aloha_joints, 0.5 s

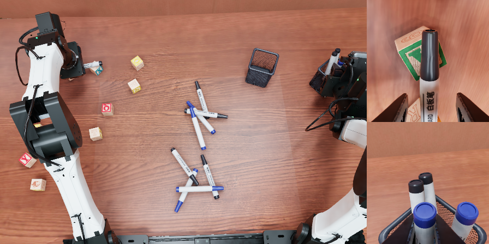R joints -21 108 46 39 -12 -5, 466 -397 113, 91 -14 -39, -15 -99 0, 14. L joints 14 143 123 -50 2 -86, 549 380 50, 34 4 -94, 92 16 34, 40. Camera 29 32 896, 35 2 -94, -3 -100 -3
[0.247, 2.493, 2.143, -0.870, 0.037, -1.504, 0.40, -0.358, 1.882, 0.798, 0.676, -0.211, -0.082, 0.14]

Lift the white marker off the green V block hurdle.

[0.248, 2.493, 2.131, -0.863, 0.038, -1.504, 0.00, -0.356, 1.882, 0.802, 0.673, -0.206, -0.087, 0.66]
